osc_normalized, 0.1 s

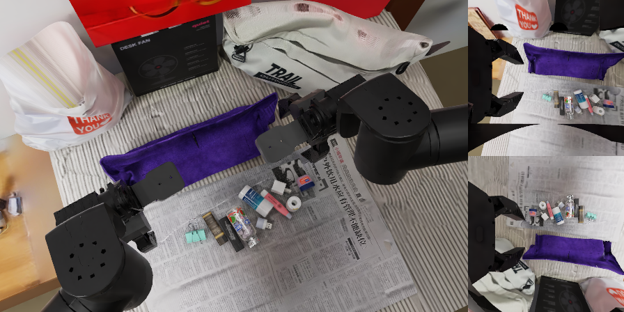R 409 -124 156, 17 2 -98, 98 12 17, 80. L 376 230 157, 17 2 -98, -98 -12 -17, 80. Camera 192 100 961, 27 -11 -96, -39 -92 -1

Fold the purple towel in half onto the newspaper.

done
